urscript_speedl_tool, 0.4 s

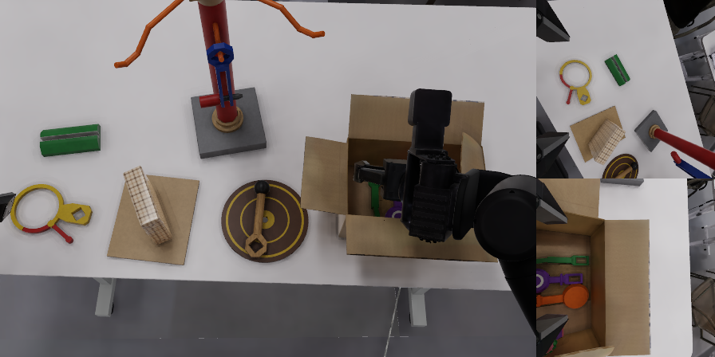R 206 751 347, 4 83 55, 100 0 -7, 107. L -382 644 277, 24 84 49, 90 0 -44, 107. Camera 861, 0 91 40, 100 0 0

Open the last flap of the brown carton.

speedl(in_tool([0.030, 0.109, -0.043, 0.00, 0.00, 0.00]), a=5) # right
rq_move(0) # right
speedl(in_tool([0.000, 0.000, 0.000, 0.00, 0.00, 0.00]), a=5) # left
rq_move(0) # left
